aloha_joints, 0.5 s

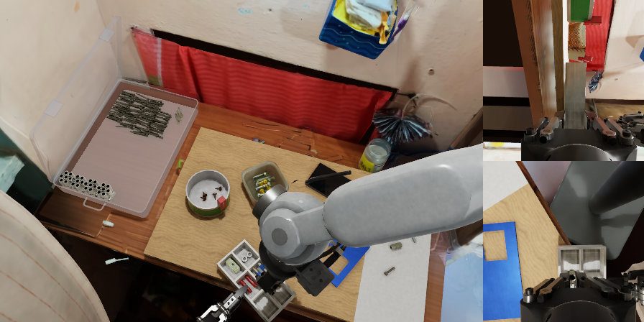R joints -101 -65 69 128 -3 32 -41, 289 -91 84, 0 0 -100, -45 89 0, 11. L joints 25 -28 70 -115 -128 -12 33, 300 -27 49, 49 -87 0, 1 0 100, 30. Camera 123 27 896, 49 -14 -86, -27 -96 0
[0.428, -0.489, 1.218, -2.011, -2.243, -0.206, 0.575, 0.33, -1.771, -1.135, 1.199, 2.229, -0.050, 0.559, -0.715, 0.12]

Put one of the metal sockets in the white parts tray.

[0.428, -0.489, 1.218, -2.011, -2.243, -0.206, 0.575, 0.00, -1.814, -1.146, 1.189, 2.228, -0.080, 0.525, -0.709, 0.00]
